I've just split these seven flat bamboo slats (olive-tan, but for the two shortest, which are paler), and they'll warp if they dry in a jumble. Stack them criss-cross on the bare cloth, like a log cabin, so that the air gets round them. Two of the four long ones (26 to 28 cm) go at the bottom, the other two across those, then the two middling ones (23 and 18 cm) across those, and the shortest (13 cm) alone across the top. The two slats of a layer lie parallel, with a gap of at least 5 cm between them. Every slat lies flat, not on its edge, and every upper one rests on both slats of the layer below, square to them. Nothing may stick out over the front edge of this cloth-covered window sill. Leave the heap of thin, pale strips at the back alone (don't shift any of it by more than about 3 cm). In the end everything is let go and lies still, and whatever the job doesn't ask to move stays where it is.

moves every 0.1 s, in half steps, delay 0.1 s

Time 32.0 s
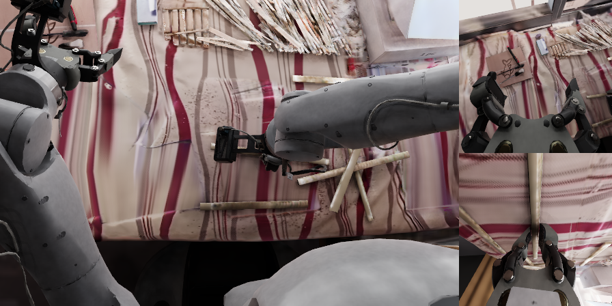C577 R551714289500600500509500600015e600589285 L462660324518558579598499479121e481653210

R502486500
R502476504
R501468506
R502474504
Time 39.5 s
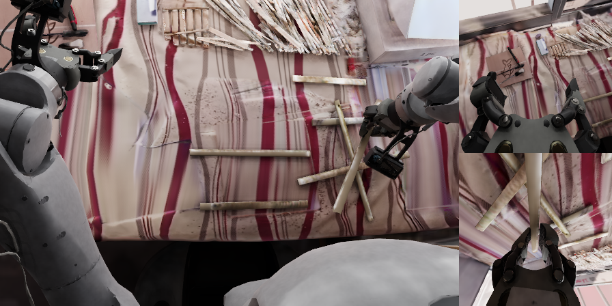C577 R606707304493600494410496543016e631571281 L462660324518558579598499479121e481653210

R500466504
R502482502e494482497
R502492502e492490499
hold
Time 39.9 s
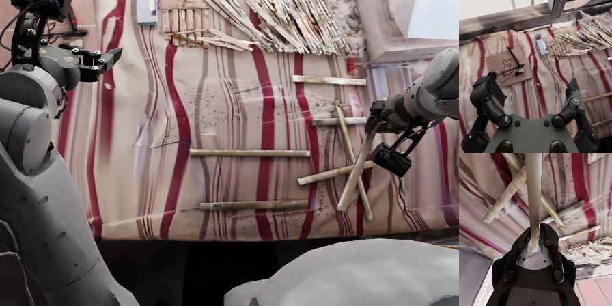C577 R606701304493600495410496543016e631566280 L462660324518558579598499479121e481653210

hold
hold
R485496505500508500490
R471492509500516498490
R442492523500532496490
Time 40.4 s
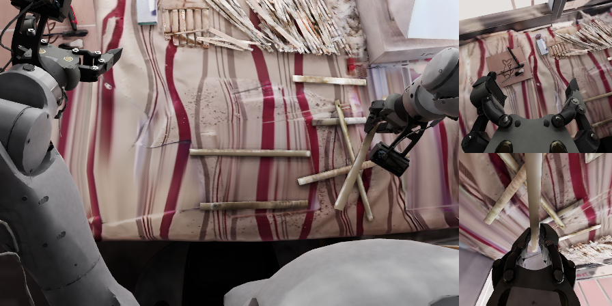C577 R605701304493600495412497547016e630566280 L462660324518558579598499479121e481653210

R417494530500546496490
R400500533500550496490
R398504532501554494490
R396510532500554496490
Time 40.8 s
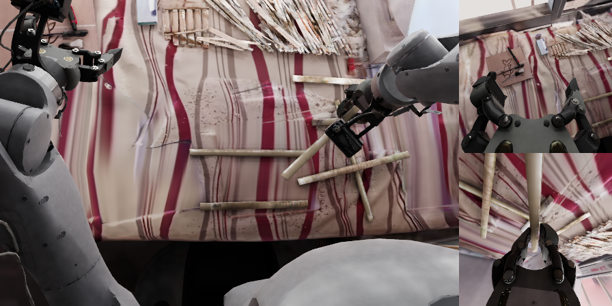C577 R589700311496600497435500576016e623569282 L462660324518558579598499479121e481653210

R396514532500554496490
R403522531500552496490e421544509
R405526529502548496490e421548505
R421532523502538496490
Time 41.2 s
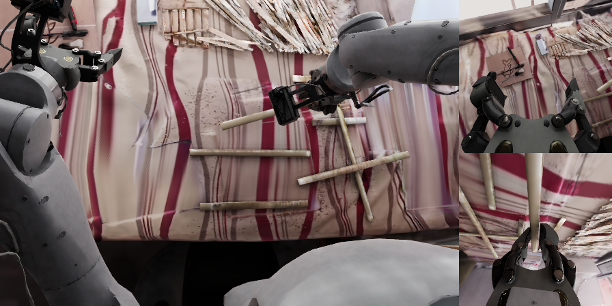C577 R570702317498600498471501596016e609577285 L462660324518558579598499479121e481653210

R430538517502532498490
R453542512500524498490
R465544507500516500490
R484536504500510500490
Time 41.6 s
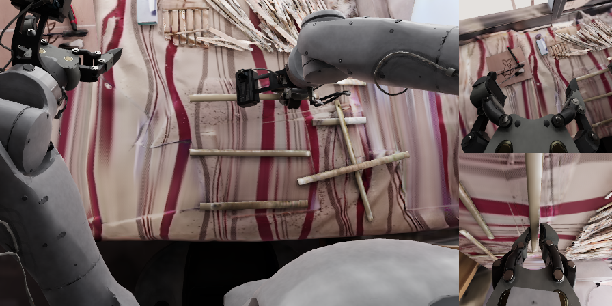C577 R559709321499600500492500600016e599588285 L462660324518558579598499479121e481653210

R492528499
R498516500500500500525
R500508498500500500525
R500502500500500500519
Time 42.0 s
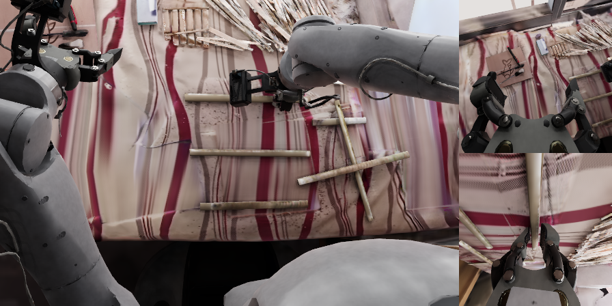C577 R557714321499600500495500600028e597593284 L462660324518558579598499479121e481653210

hold
hold
hold
R505484494
R509466491
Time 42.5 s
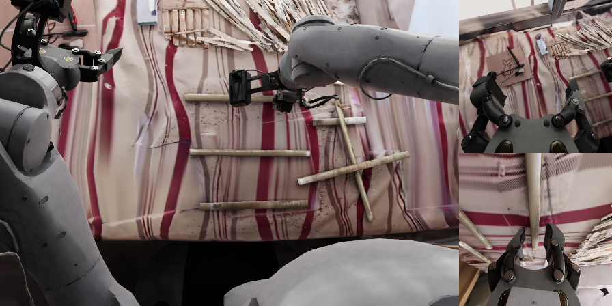C577 R557714321499600500495500600039e598592284 L462660324518558579598499479121e481653210

R535446467502494498500
R557436445502490496500
R576446421500488496500
R584460416502486496500
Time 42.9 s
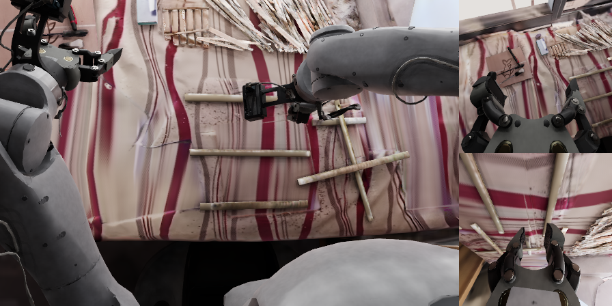C577 R564704312500600500490500599039e604579285 L462660324518558579598499479121e481653210

R591478406503486494500
R591488406502486496500
R585502410500486496500
R578512417500488496500
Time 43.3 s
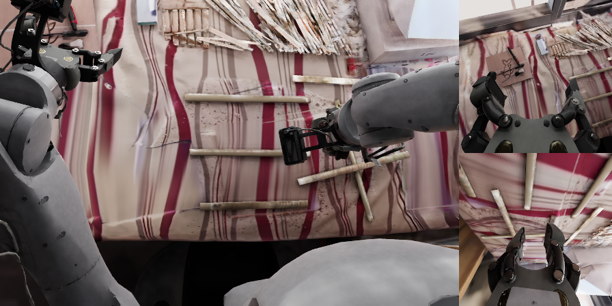C577 R581701294503600504479497598039e614568283 L462660324518558579598499479121e481653210

R558526435498492496500
R545534450498496498500e495518506
R525532472e489522507
R516528481
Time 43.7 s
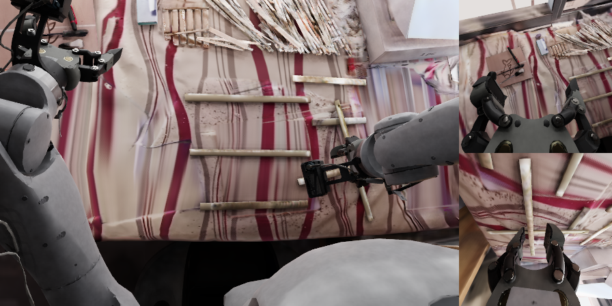C577 R592706282504600504474497597039e616568283 L462660324518558579598499479121e481653210

R504516496
R502506498
R500500502
hold
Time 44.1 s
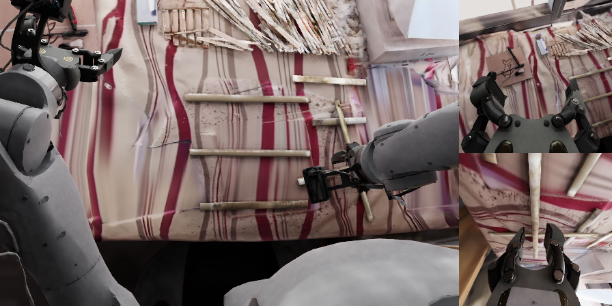C577 R593709281505600504474498596039e615571284 L462660324518558579598499479121e481653210

R500508500500498498500
R500518502
R500520500
R502518500
R500512500
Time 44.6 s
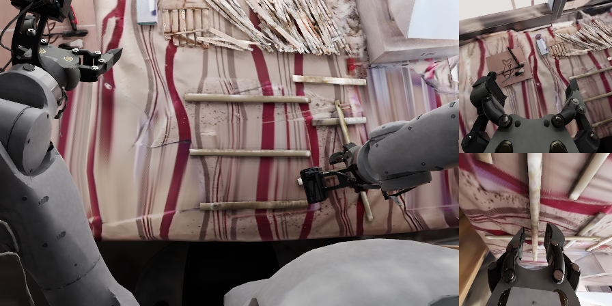C577 R593712281505600504473498596039e614573284 L462660324518558579598499479121e481653210

R500508500
R500504500502500500461
R500500500502500500461
R500500498500500500475
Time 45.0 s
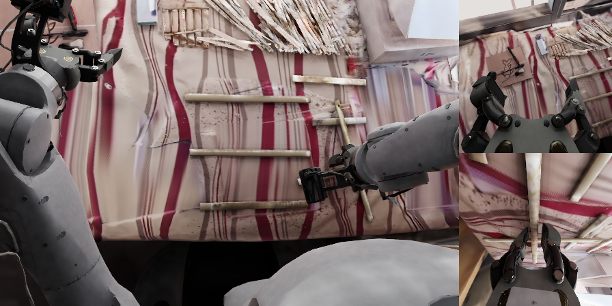C577 R593713281505600504473497596021e614575285 L462660324518558579598499479121e481653210

R500500498498500500485
R500500498498500500485
R500500502500500500485
R500486502
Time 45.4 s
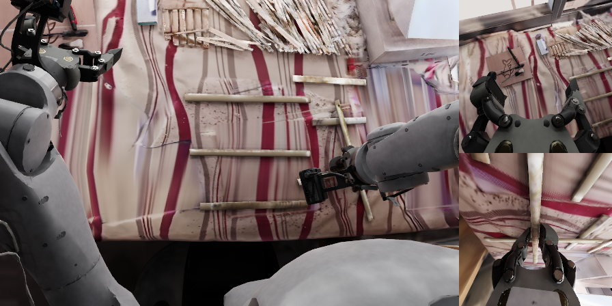C577 R593713281505600504473498596016e614574285 L462660324518558579598499479121e481653210

R500472502
R500456500
R502446502
R500454502
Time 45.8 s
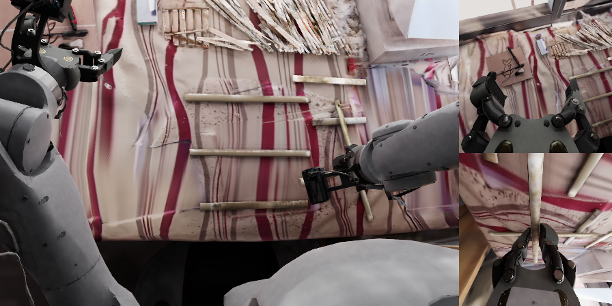C577 R593707281505600504472498596016e615570284 L462660324518558579598499479121e481653210

R500466504
R500482500
R502494502
hold
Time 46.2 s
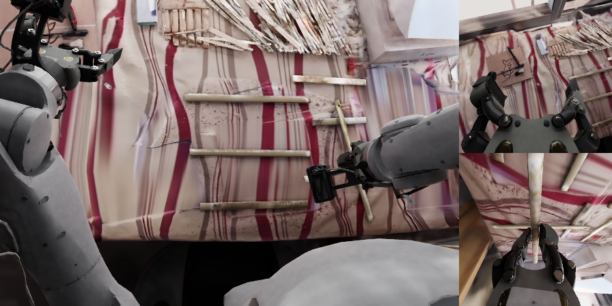C577 R593702281505600504472498596016e616564282 L462660324518558579598499479121e481653210

hold
R488494503500492500490
R473492505498484500490
R438490518498464500490
R413490526498450500490
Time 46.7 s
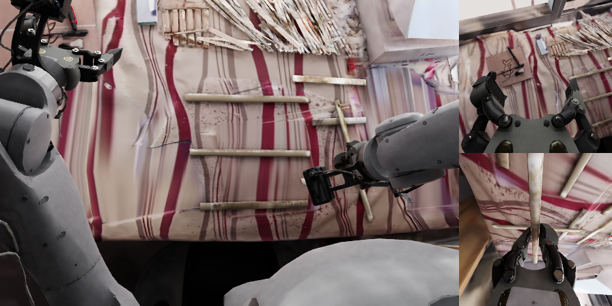C577 R589701281505600503464499593016e613564282 L462660324518558579598499479121e481653210

R397492530498444502490
R395496530498440502490
R393500530498440502490
R391504526498440502490
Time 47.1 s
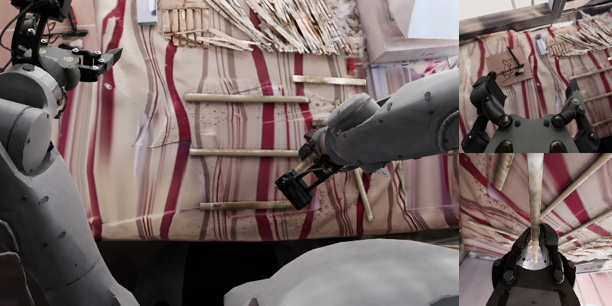C577 R569700287504600502429501571016e600564281 L462660324518558579598499479121e481653210

R391508526498440502490
R393512524498440502490e462552502
R397518522498444502490e471564505
R400524517496450504490
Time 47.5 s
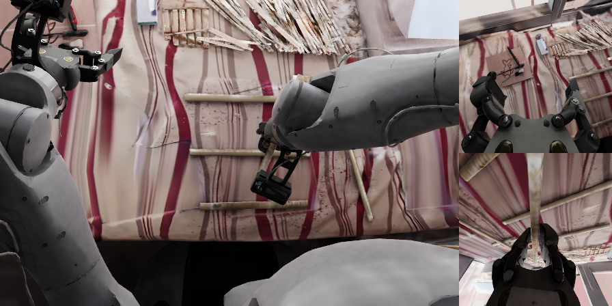C577 R548701293503600501405502532016e588571280 L462660324518558579598499479121e481653210

R414530514498458502490
R428532513500464502490
R449538509498472502490e482566496
R463540507500480500490e494568499
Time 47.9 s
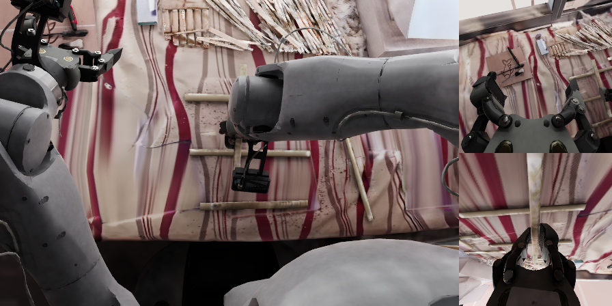C577 R531707296501600501400501502016e580582278 L462660324518558579598499479121e481653210

R478536496498494502490
R490526495
R498514498498498500525
R498506500500498500525e514520505
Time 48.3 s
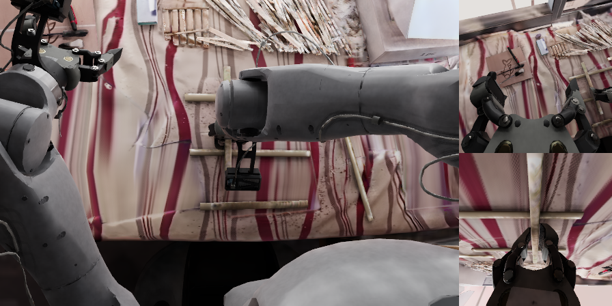C577 R528713297500600500400500496018e580591278 L462660324518558579598499479121e481653210

R498502500500500500520e516516506
R498502496
hold
hold
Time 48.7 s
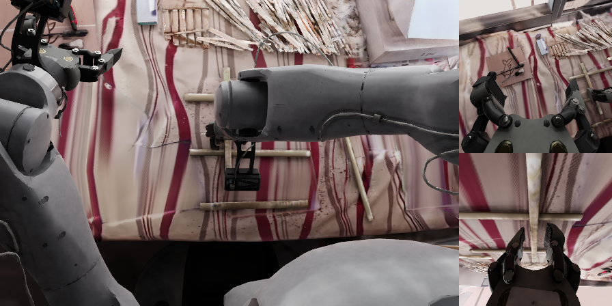C577 R527713296500600500400500496040e581593278 L462660324518558579598499479121e481653210

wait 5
R508482499
R516464498
R558450498502494500500
R595446493502490500500
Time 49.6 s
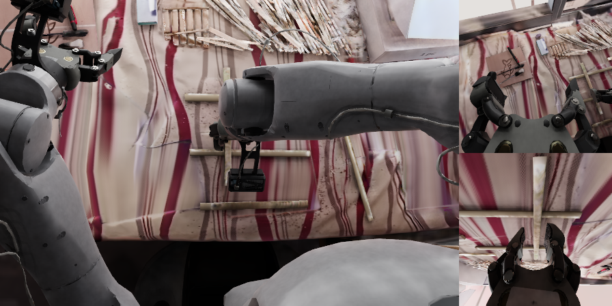C577 R530709295500600499400500495040e585588280 L462660324518558579598499479121e481653210

R623454492502490498500
R630466490504490500500
R636480487502490500500
R638486485500490498500
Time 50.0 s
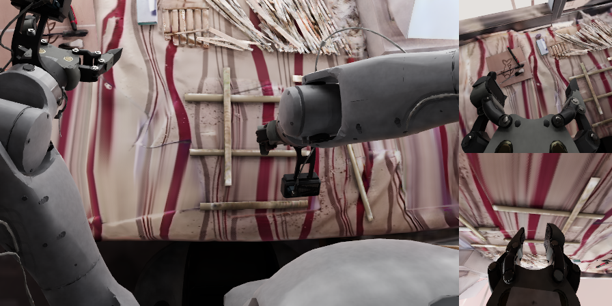C577 R553702293499600501401500486040e601574283 L462660324518558579598499479121e481653210

R638496487502490498500
R636502485502490500500e553458489
R628512482500492500500e539470490
R624518488502492496500
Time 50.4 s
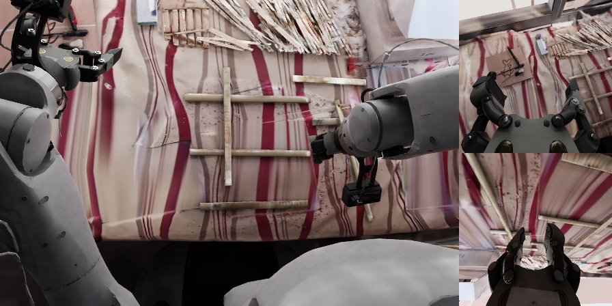C577 R580702289499600502403499478040e614566283 L462660324518558579598499479121e481653210

R597526489500494498500
R573532491500496498500
R541532494
R519528494
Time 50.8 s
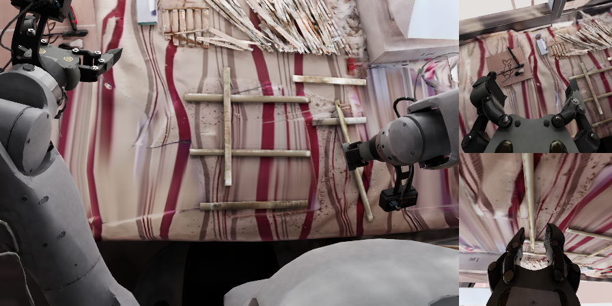C577 R597707288500600503404501473040e620567283 L462660324518558579598499479121e481653210

R506516499
R504506500
hold
hold
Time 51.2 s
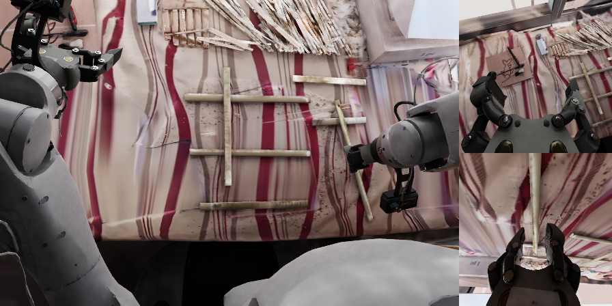C577 R599710287500600503404501473040e620570283 L462660324518558579598499479121e481653210

hold
R500510500
R500520500
R500520500
R498518500
R498512500
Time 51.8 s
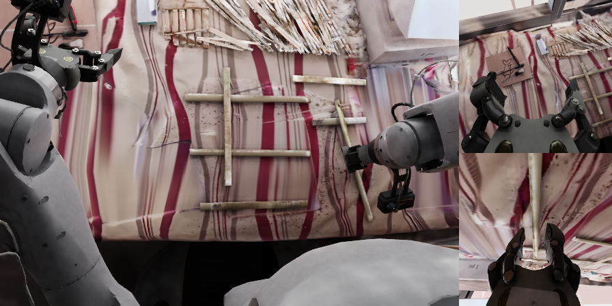C577 R599713288500600503404501474040e620572284 L462660324518558579598499479121e481653210

R498506500
R498502500500498500460
R498502500500498500460
R502498500500498500474
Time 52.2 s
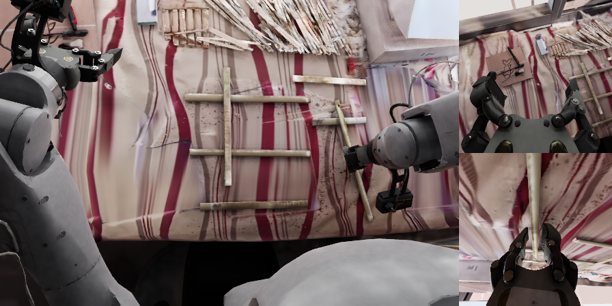C577 R599714288500600503404501473021e620573284 L462660324518558579598499479121e481653210

R502498500500500500486
R500498500500500500485
R500498500500500500485
R500484500
R500470500
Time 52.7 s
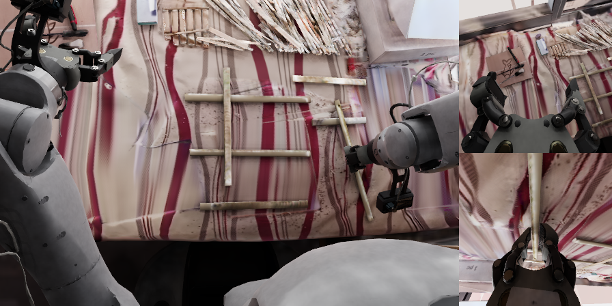C577 R599714287500600503404500473016e620572284 L462660324518558579598499479121e481653210

R500454502
R500446502
R500454504
R500466502e493466489
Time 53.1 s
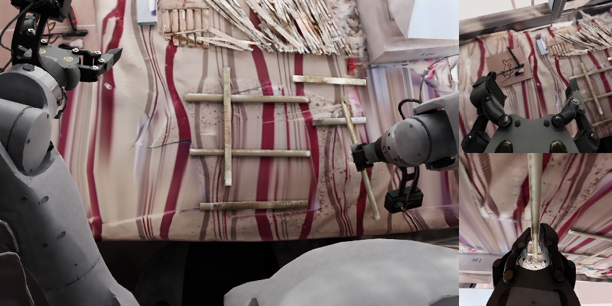C577 R599705287500600503404500473016e620565282 L462660324518558579598499479121e481653210

R500482500e490480495
R500494500
hold
hold
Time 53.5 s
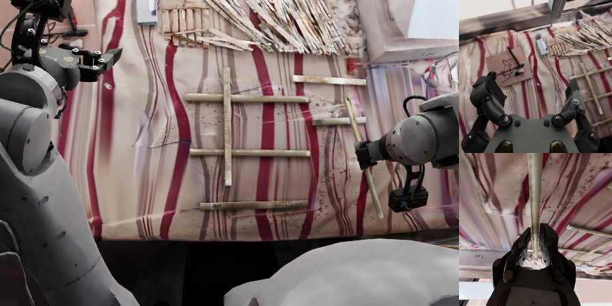C577 R599702288500600503404500473016e620562281 L462660324518558579598499479121e481653210

hold
R485494505500502500490
R471488511500504500490
R433486528500508500490
R406486541500512500490
R383494545500512502490
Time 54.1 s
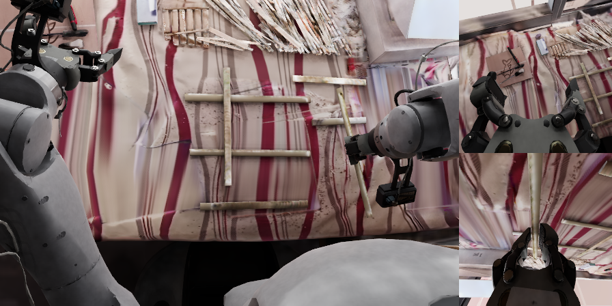C577 R590700291500600502402501479016e616562281 L462660324518558579598499479121e481653210

R379502545498514500490
R384512541498514500490e423534507
R390518538500512502490e425542503
R413528530500508500490
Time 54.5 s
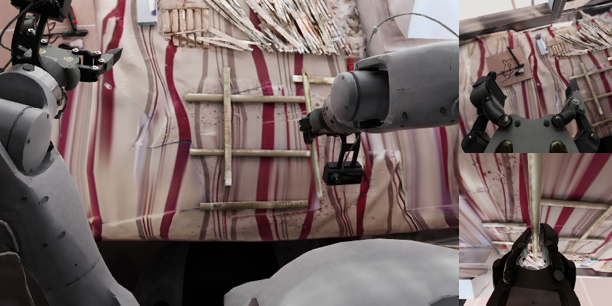C577 R568701300501600501400501490016e604568283 L462660324518558579598499479121e481653210

R425536523498508500490
R451542513
R465544509500502502490
R486536503e502544504
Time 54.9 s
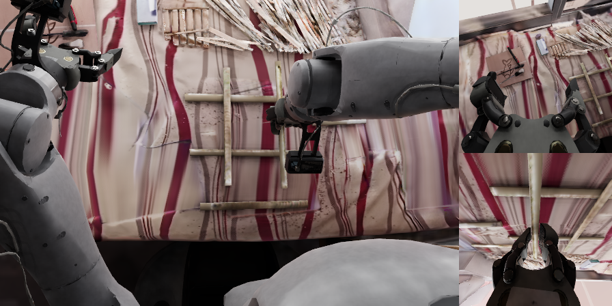C577 R555708305500600500400500495016e595577283 L462660324518558579598499479121e481653210

R494526499e510534505
R498514498498502500526
R500504500500502500526
R500500500500502500520
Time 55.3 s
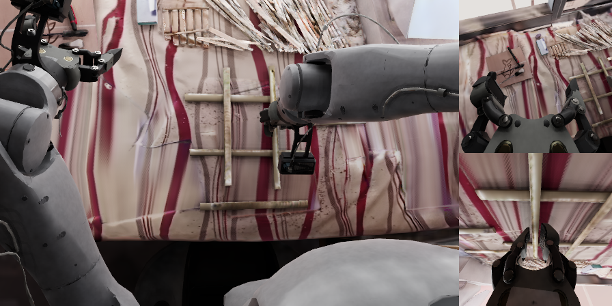C577 R554712305500600500400500495028e595583284 L462660324518558579598499479121e481653210

hold
hold
hold
R506482505500506500500
R511462509500514500500
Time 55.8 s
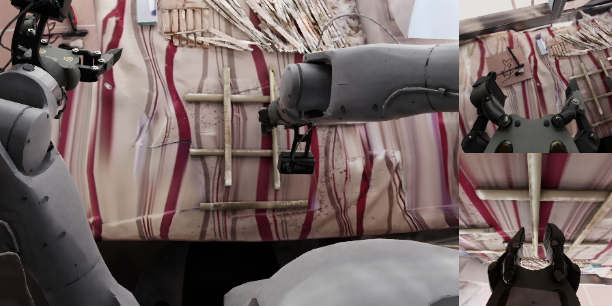C577 R554712305501600500400500497040e596582284 L462660324518558579598499479121e481653210

R529448531502538500500
R546446545502560500500
R555460553502572500500
R557472556502576502500
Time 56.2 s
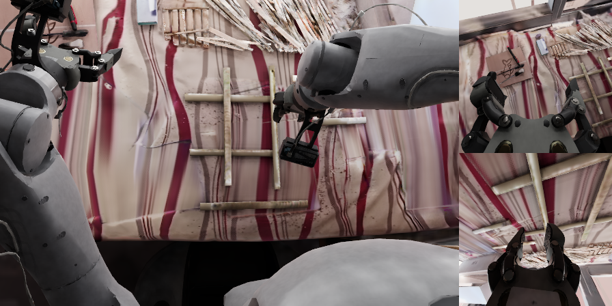C577 R561703310501600499404501529040e604578285 L462660324518558579598499479121e481653210

R559484556502576502500
R561492558500576500500e524496500
R561502556500574500500e512502499
R565504560504572496500
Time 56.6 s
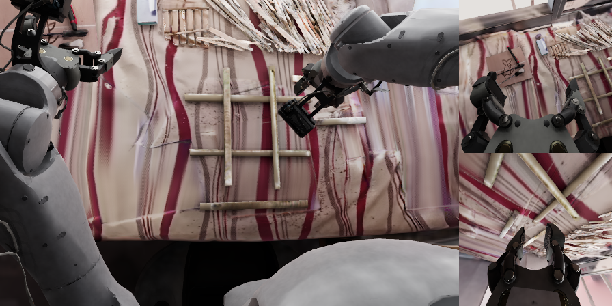C577 R573700320499600498436501576040e613578285 L462660324518558579598499479121e481653210

R561514554502572498500
R558524548500570500500
R549532539500556498500
R539538532500544498500
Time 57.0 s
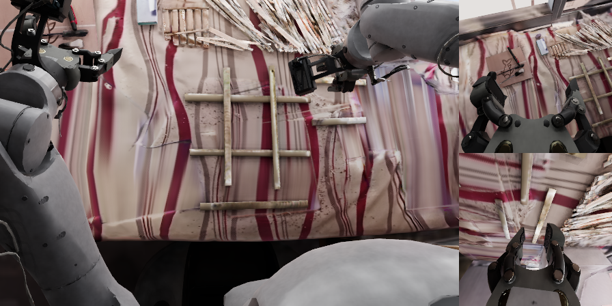C577 R585703331499600499481501598040e616582285 L462660324518558579598499479121e481653210

R522538518500526500500
R513532509500512500500
R504518502
R500506502
